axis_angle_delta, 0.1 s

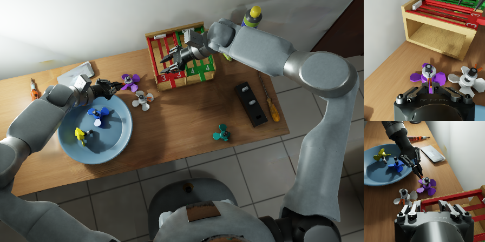R 606 26 156, 12 70 -71, 99 -17 0, 39. L 610 203 47, 35 -62 -71, -87 -50 1, 9. Camera 160 34 1109, 22 -4 -97, -19 -98 0

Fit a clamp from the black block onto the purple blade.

right position: 0.0 0.0 0.0; gripper: 4.0
left position: 0.2 0.1 0.0; rotation: 0.65 -0.70 0.30 0.4; gripper: 0.0
